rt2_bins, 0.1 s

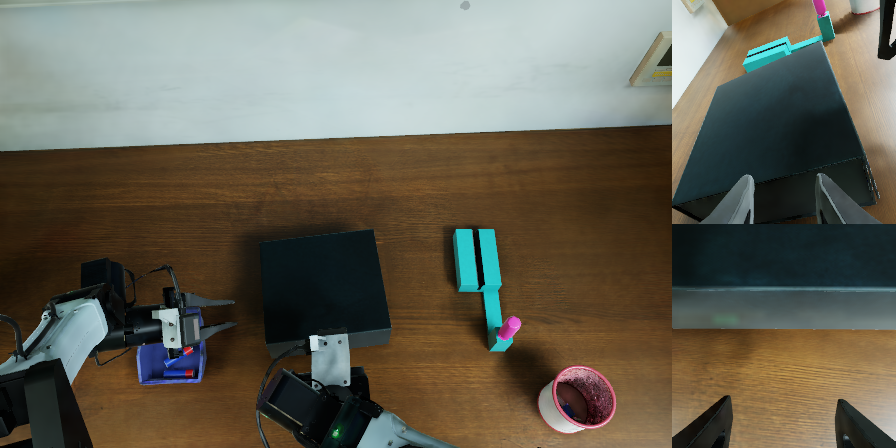R 253 7 84, 57 3 -82, 8 -100 1, 50. L 343 160 139, 19 -95 -27, -92 -7 -39, 28. Camera 60 -7 941, 47 0 -88, -3 -100 -1

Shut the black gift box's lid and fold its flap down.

1 128 128 128 128 128 128 130 128 128 128 128 128 128 184
